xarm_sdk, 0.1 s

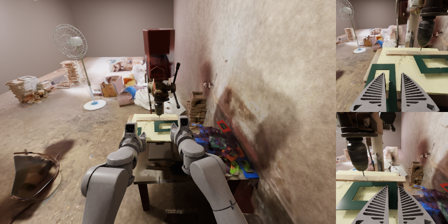R 647 -26 41, 94 9 -33, 9 -100 -2, 21. L 573 175 34, 89 7 -45, 7 -100 -2, 42. Base. Camera 45 25 511, 84 0 -54, 0 -100 0
right.set_servo_cartesian([646.7, -26.0, 41.1, -176.1, -70.7, 1.5])
right.set_gripper_position(149)
left.set_servo_cartesian([572.5, 174.9, 34.0, -177.8, -63.3, 2.0])
left.set_gripper_position(297)
base.move(0.0, 0.0, 0.0)

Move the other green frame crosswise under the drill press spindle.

right.set_servo_cartesian([646.7, -26.0, 41.0, -175.8, -70.8, 1.2])
right.set_gripper_position(0)
left.set_servo_cartesian([574.1, 175.4, 32.7, -178.1, -62.9, 2.8])
